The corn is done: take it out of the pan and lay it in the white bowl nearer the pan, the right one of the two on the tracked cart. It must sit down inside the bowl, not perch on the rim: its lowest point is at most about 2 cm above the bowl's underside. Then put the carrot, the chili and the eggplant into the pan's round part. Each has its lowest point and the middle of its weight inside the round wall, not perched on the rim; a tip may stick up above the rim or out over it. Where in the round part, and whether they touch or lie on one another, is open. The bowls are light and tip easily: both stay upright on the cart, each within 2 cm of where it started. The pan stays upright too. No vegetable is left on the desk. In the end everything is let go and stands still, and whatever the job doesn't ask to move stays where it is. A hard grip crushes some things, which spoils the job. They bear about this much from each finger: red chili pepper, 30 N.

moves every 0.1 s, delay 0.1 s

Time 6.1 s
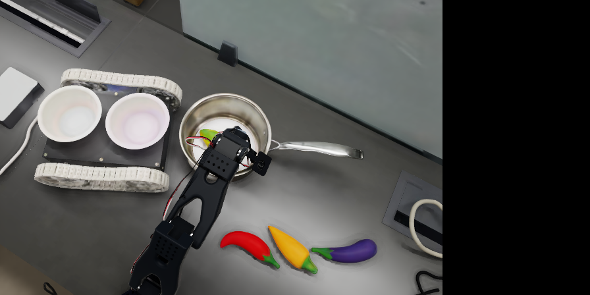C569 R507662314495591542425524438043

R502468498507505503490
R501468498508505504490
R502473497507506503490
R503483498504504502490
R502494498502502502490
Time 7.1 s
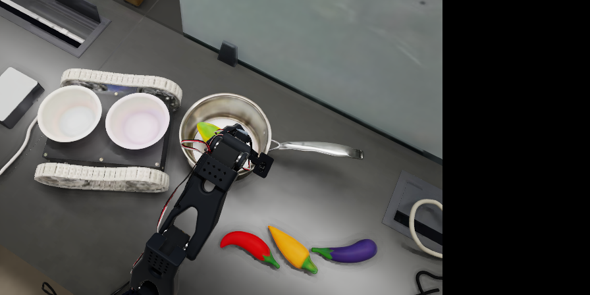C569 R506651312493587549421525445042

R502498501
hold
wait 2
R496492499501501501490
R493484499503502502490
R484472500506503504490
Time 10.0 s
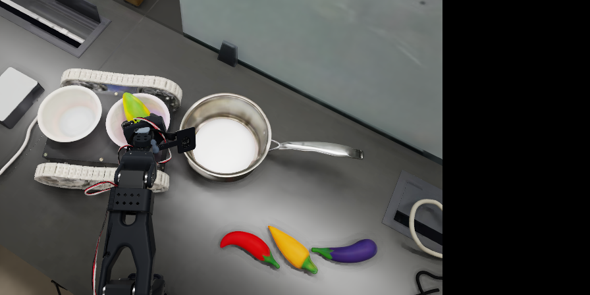C569 R468642320485568572404508472042

hold
hold
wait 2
R500501500500500500514
R500501500500500500510
R500500500500500500508
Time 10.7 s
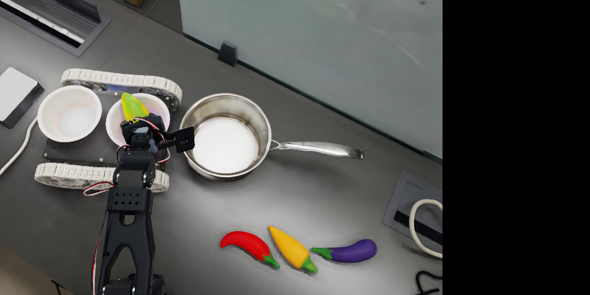C569 R468642320485568572404509472050

hold
hold
hold
R502496497499502501500
R503492495499504502500
R506485490499507502500
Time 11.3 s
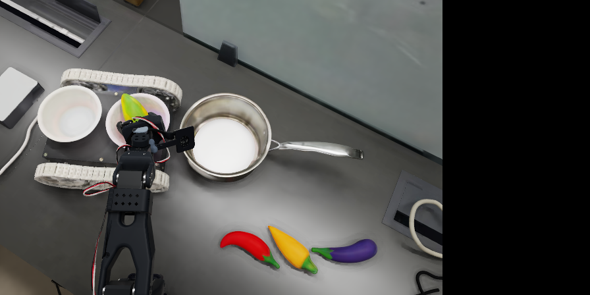C569 R468640319486567572404507474051

R508481486498509503500
R520479482497513504500
R532480478496517504500
R547486474496521504500
R555491472495522504500
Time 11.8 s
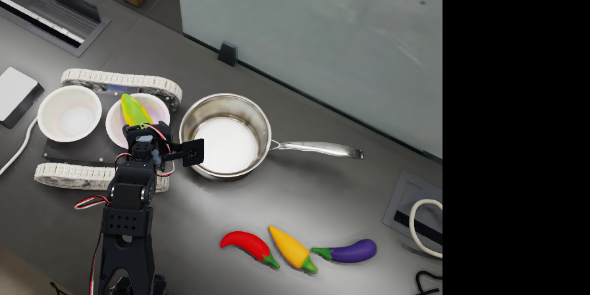C569 R480631309500571570400501499051

R559497470494522504500
R558500470495521504500
R558506469495521504500
R558508468496521504500
R557512466495521505500
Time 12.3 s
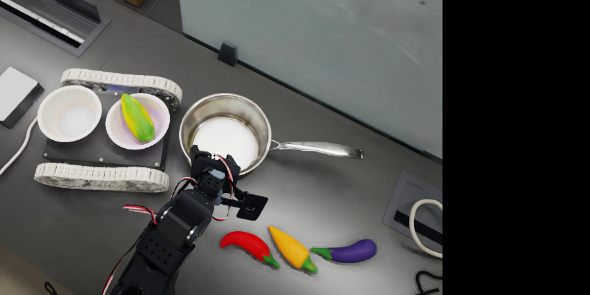C569 R511631293522577560408496538051

R555513466496520505500
R554516464497520504500
R553517463497520504500
R552519463498520503500
R552520463499520502500
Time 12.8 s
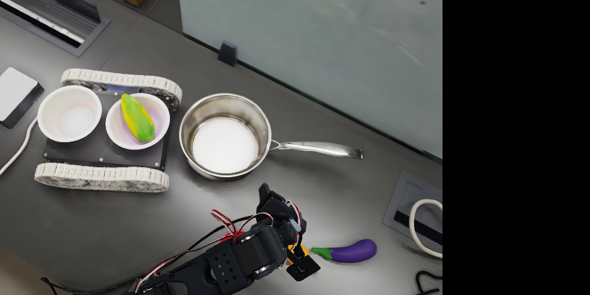C569 R538639275536583544429494570051

R549523463499520502500
R548525464499520501500
R539524469499518501500
R532524474500516501500
R524519481500512501500
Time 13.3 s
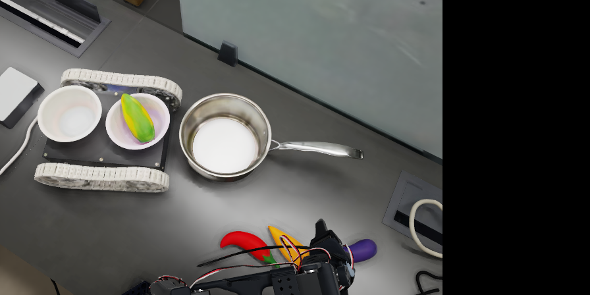C569 R560651260546583530453494588051

R517516486500509501500
R509508492500505500500
R503504495
R502501496
R501500496
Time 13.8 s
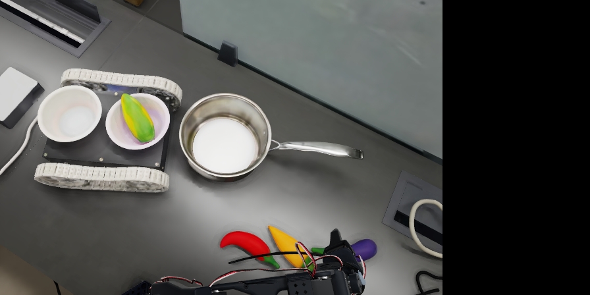C569 R564654258548584527459494591051

R500501496
R501501496
R501500497
hold
hold
hold
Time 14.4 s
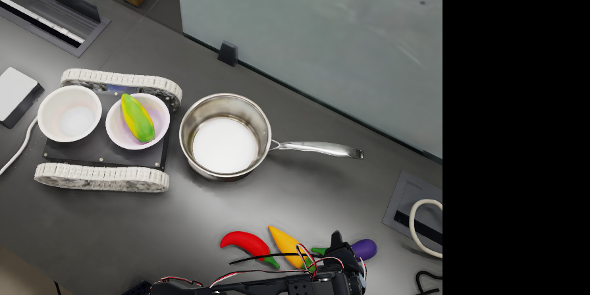C569 R564654257548584527460494592051

hold
R505505497500503500510
R510510495500505500510
R513517496500507500507
R515520497500509500500
R512518500500507500500
R509515505500505500500
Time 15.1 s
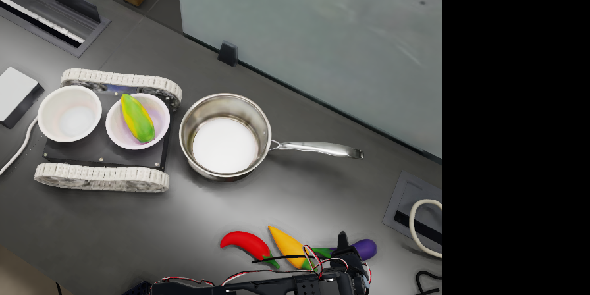C569 R570662254551584520473494596061

R506510507500503499500
R503508508501502500500
R500505508
R498503506
R498501505
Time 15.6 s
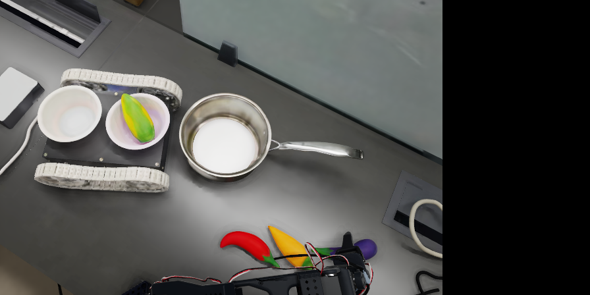C569 R573665254553583517479493597061

R499500505
R499501505
R498501505
R499500504
hold
hold
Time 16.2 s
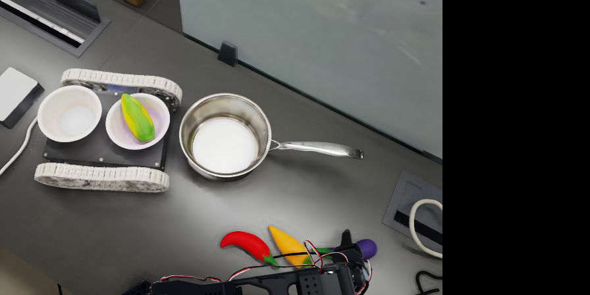C569 R573665255552583518478493597061

hold
R500500501500500500460
R500500501500500500460
R500500501500500500460
R500500500500500500468
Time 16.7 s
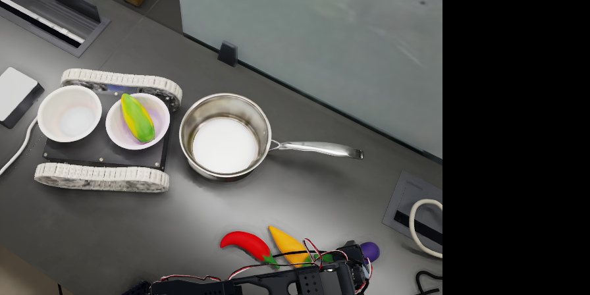C569 R573665256553583518477493597032

R500501500500500500469
R499501501500500500470
R500500501500500500470
R500500501
R498497504
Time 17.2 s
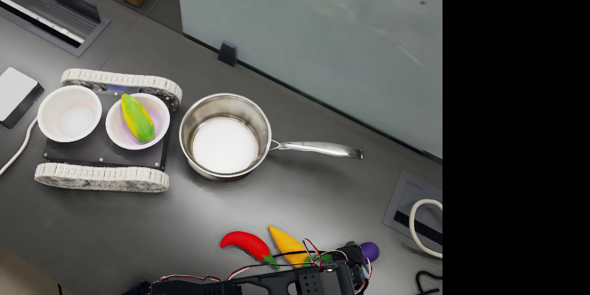C569 R573665256553583518478493597031

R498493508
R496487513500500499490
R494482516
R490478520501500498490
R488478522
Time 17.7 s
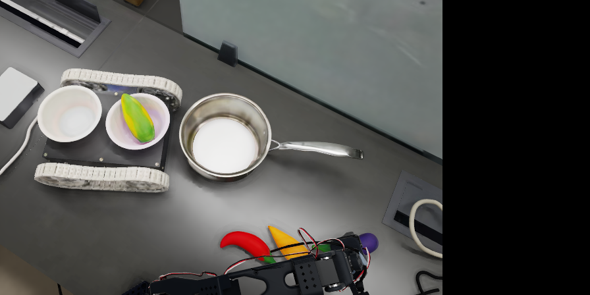C569 R570660262553583517479493598030

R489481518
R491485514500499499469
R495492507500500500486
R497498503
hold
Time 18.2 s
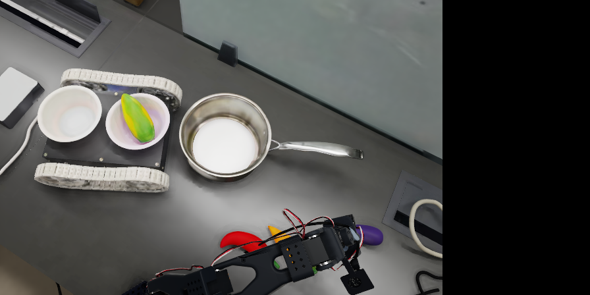C569 R567653268555581518479492597000

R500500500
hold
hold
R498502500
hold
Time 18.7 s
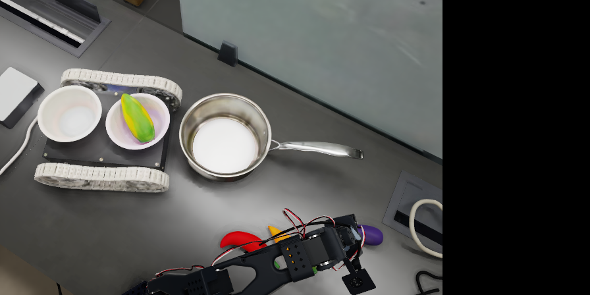C569 R567653268555581518479492597000

hold
R499500500500500500540
R500500500500500500540
R501500500500500500540
R500499500500500500532
R499501500500500500519
R500501500500500500509
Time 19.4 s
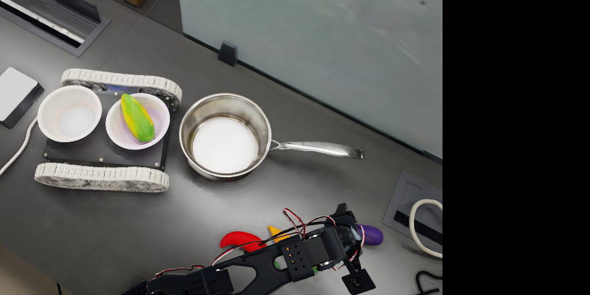C569 R567654268554582518479493597055

hold
R502497501
hold
hold
R506502494500504498500
R512506488499507497500
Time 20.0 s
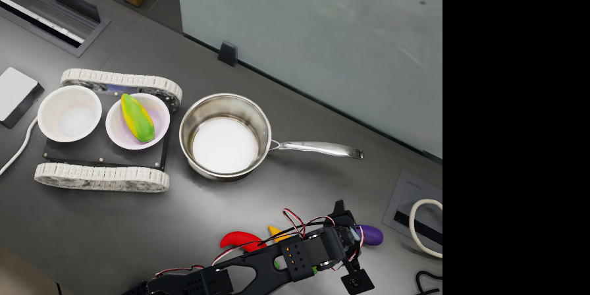C569 R567654268555582517480493598060

R516515488499511496500
R519524489499513496500
R514524493499511497500
R511521498500510497500
R508512501501507497500
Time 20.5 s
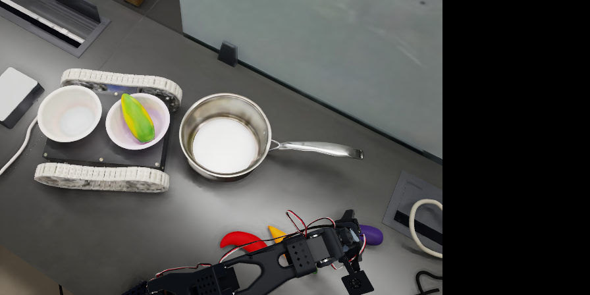C569 R575663264563578504500495600060

R505509502501504498500
R503503503
R501500502
hold
hold
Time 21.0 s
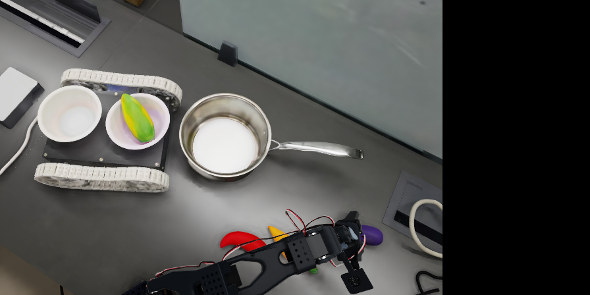C569 R576665264564577502503494600060

hold
hold
hold
hold
hold
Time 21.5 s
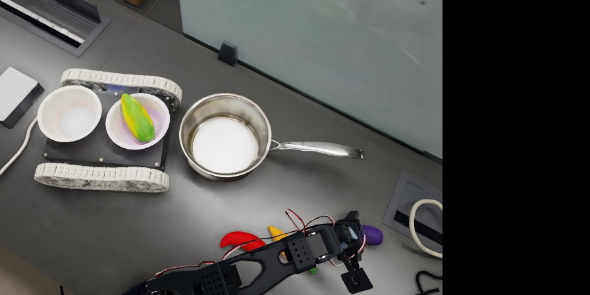C569 R576665264564577502503494600060

R499502500500500500460
R498501500500500501460
R498500501500500501460
R499502500500500501468
R500499500500500500469
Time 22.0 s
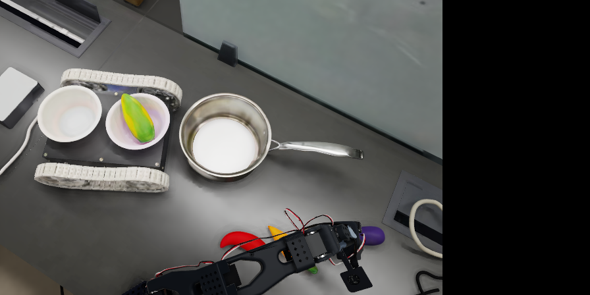C569 R576665265565576503503494600032

R500499501500500500469
R500500501
R500500502
R497496504
R494493505
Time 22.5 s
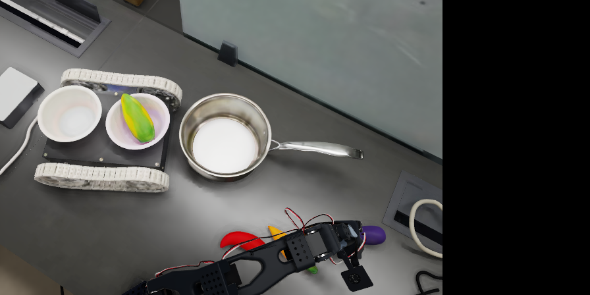C569 R576665265565576503503493600032

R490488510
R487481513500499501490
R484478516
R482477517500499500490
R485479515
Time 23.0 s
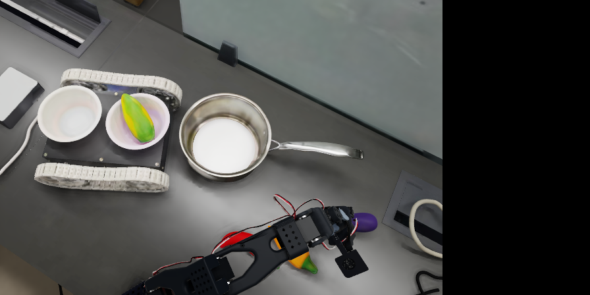C569 R569657273564577503502494600032

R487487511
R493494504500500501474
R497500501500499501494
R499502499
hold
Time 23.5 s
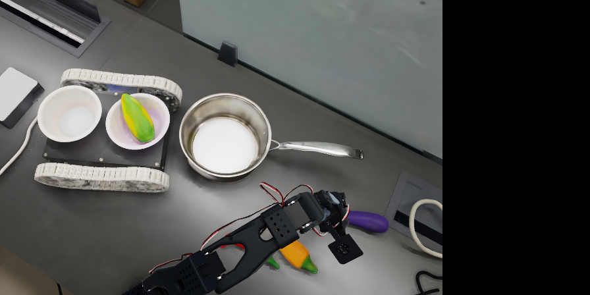C569 R565654275562578503502494600000

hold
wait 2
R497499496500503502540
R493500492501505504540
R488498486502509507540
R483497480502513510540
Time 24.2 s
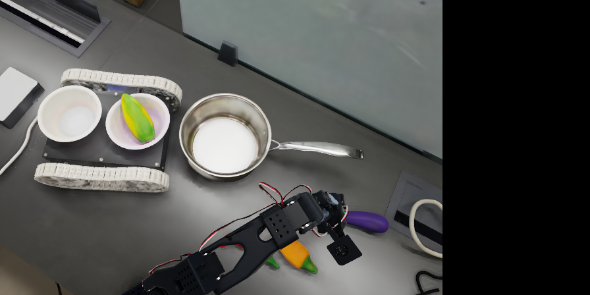C569 R562654273558581501508493599041

R483496479502513509528
R485495479503513508515
R487497483502511507500
R490499487502508506500
R496497494502504502500
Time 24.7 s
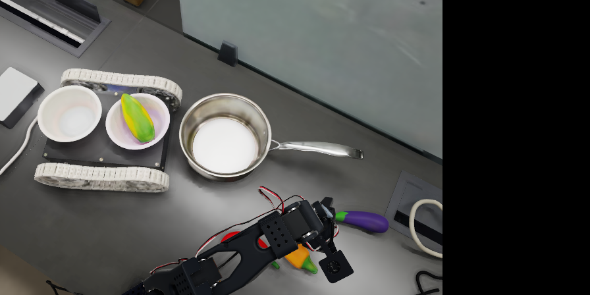C569 R554652265546589493528493596069

R500499496
R500500498
hold
R501500498
R501501498
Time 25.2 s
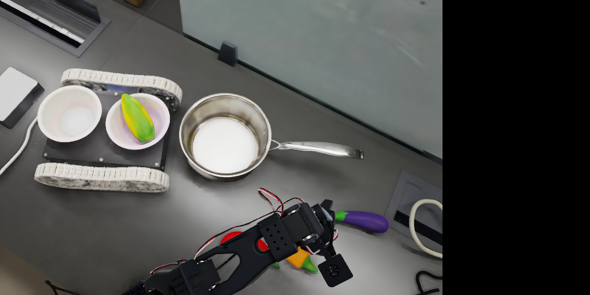C569 R554652265546589493529492595069

hold
hold
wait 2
R497500493501503502500
R493500486501507504500
R486502477502512506500
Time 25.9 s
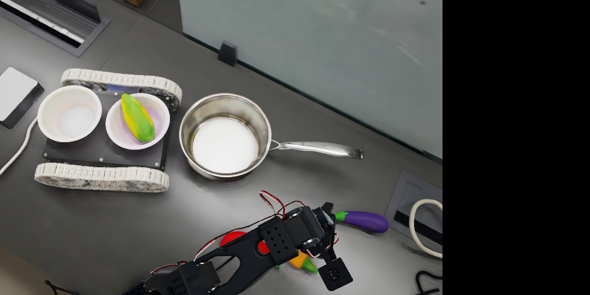C569 R553651262544590493535491593069

R479505471503515510500
R478512476504517510500
R478518484504517510500
R481521494504513509500
R489519502504511506500
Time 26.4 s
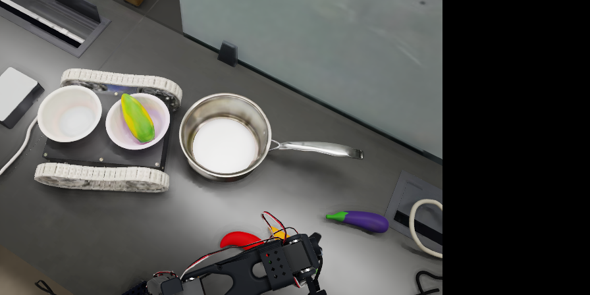C569 R541659252523597489561494579069

R493517507503509505500
R496515509503507503500
R497513510502504502500
R497509510501502502500
R498506507
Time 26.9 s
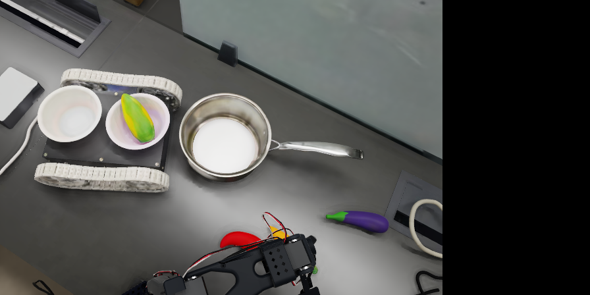C569 R539665254516598491573494568069

R499503504
R500500504
R501500504
R500501504
R500501503
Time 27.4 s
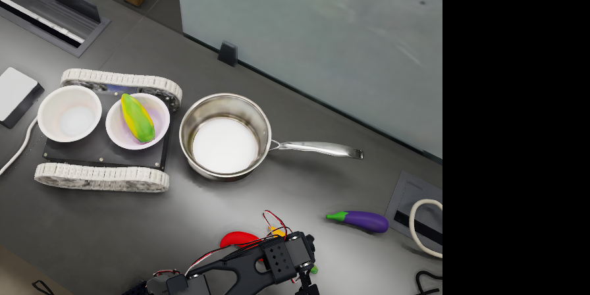C569 R539665254516598491573495569069

R500501502
hold
hold
hold
hold
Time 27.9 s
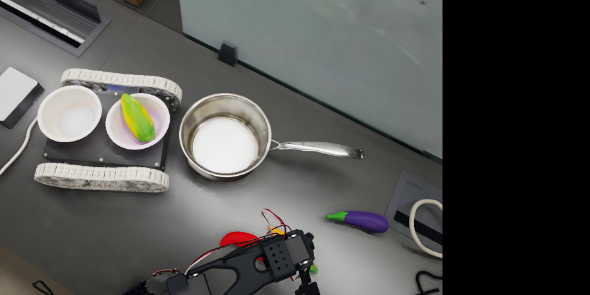C569 R539665255516598491572494569069

R501500500500500500460
R502499500500501500460
R501500500500501500460
R499502499499500501461
R499501499499500501464
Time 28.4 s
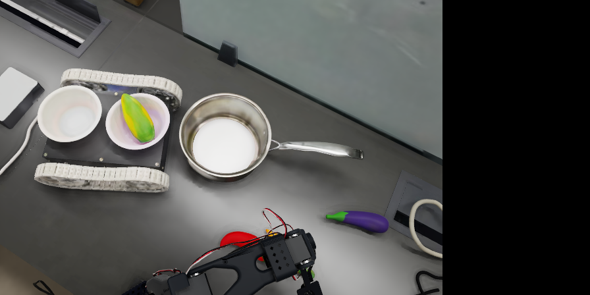C569 R540665255517598492573493568037

R499501499499500501464
R500501501500500500464
R501500501
R500496504500499500490
R500493507501498499490
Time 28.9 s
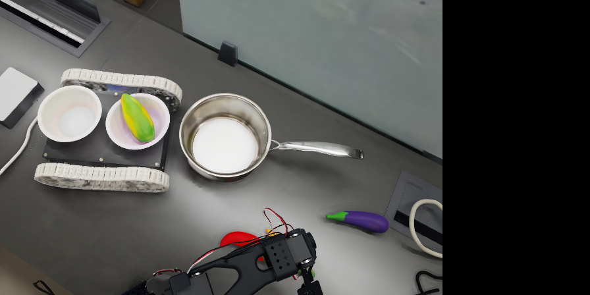C569 R541665256518598492572492569037

R498487511503497498490
R497482514504497497490
R496477519505496495490
R494475521506495494490
R494479518505496495490
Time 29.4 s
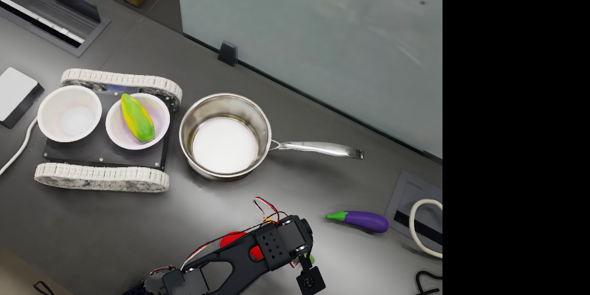C569 R538658264522598499567486573037

R495484513504497497490
R497491507
R499495503
R499497501
R500497500
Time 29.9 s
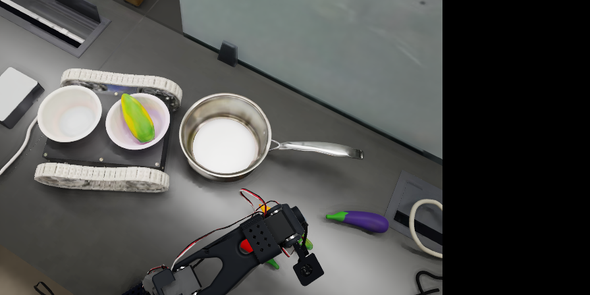C569 R537654267525597502564482574037

R500497500
R499498500
R500498501
hold
hold
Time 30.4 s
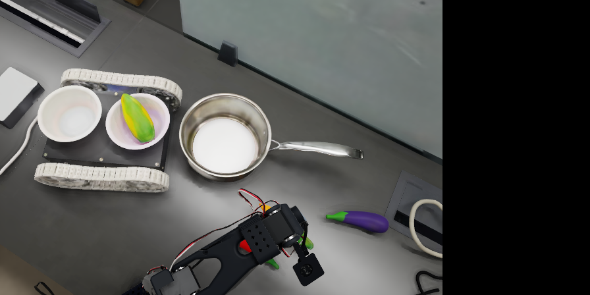C569 R537653267525597503564481574036

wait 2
R497495506501499499490
R494490512502497498490
R488482522505494496490
R484475529507493494490
R476473541509491492490
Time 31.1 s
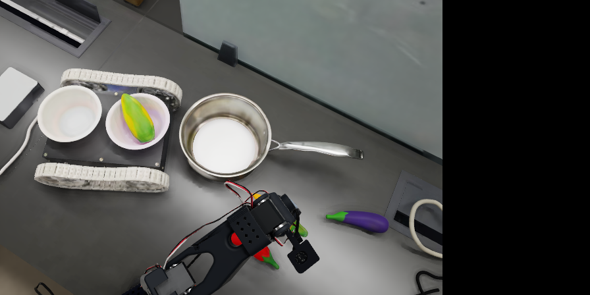C569 R532647275528595510558474577036

R471476549510489491490
R470483549507489492490
R473490546506491492490
R476508543502493495490
R480522542500494497490
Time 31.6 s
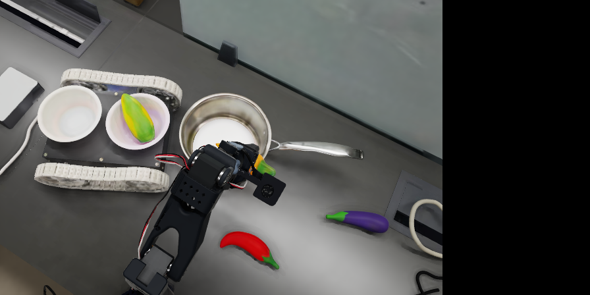C569 R516642300534590527541460582036

R490531537500496498490
R496535532499497498490
R504532522
R508527516
R511520511
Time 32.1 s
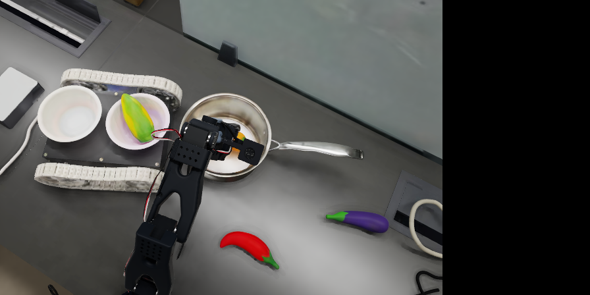C569 R513658314533590527537461585036

R511516508
R510511505501502498490
R509508503
R508503502
R507500501
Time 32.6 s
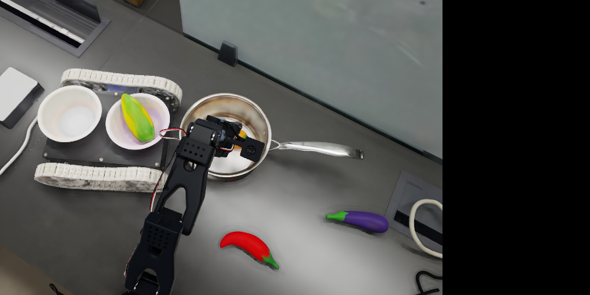C569 R515663317534590528536460584036

R507499499
R506500499
R506500499
R506499498
R505500499
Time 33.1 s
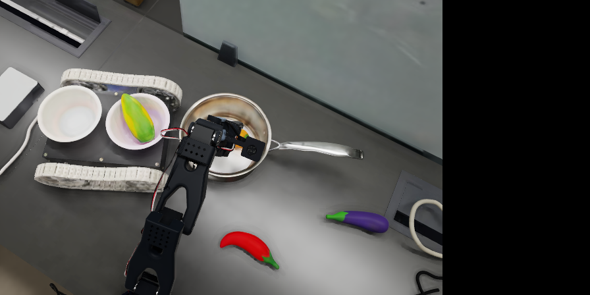C569 R516663317535589528537459584036

R503499500
hold
hold
hold
hold
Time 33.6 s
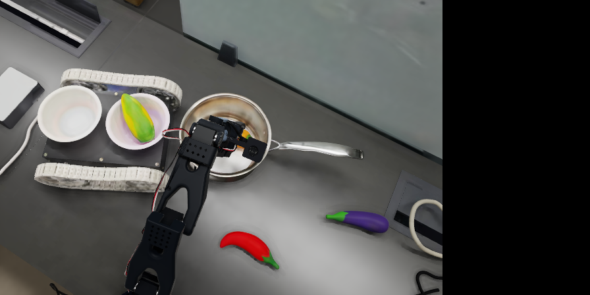C569 R516663317535589528537459583036

R500500500500500500514
R500500500500500500510
R500500500500500500508
hold
hold
hold
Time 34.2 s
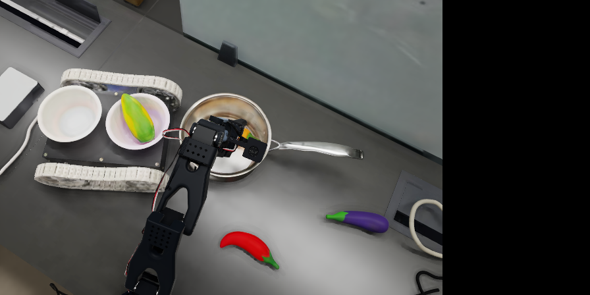C569 R517663317535589528537459583045

R501496497
R502490495499499499500
R504481492
R504475489499498498500
R504467484499497496500
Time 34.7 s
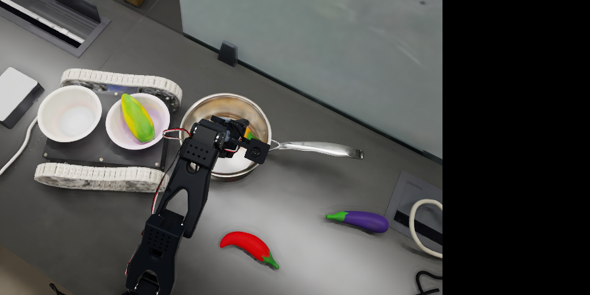C569 R518657315537589528534459585045

R504463480499496496500
R507463475498495495500
R510466472497495495500
R518479471495495496500
R525490472493495496500
